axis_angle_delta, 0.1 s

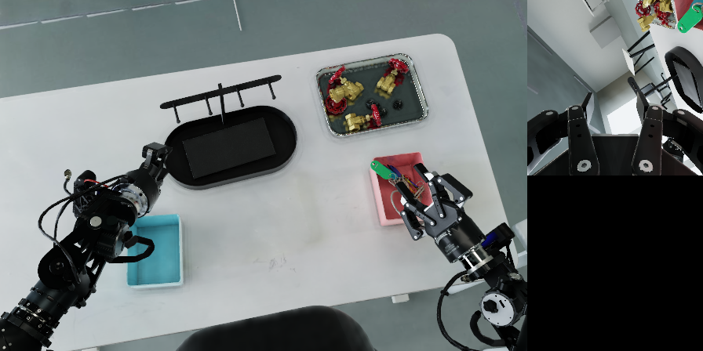R 350 -340 212, 93 35 -8, -26 50 -83, 54. L 503 99 126, 64 -36 -67, 58 -33 74, 47. Camera 83 -16 1194, 31 -6 -95, -20 -98 0

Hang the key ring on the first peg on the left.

right position: -2.3 -1.0 -1.8; rotation: 0.29 0.73 -0.62 1.9; gripper: 4.9
left position: -1.0 2.6 1.3; rotation: -0.35 0.89 0.29 0.3; gripper: 4.8
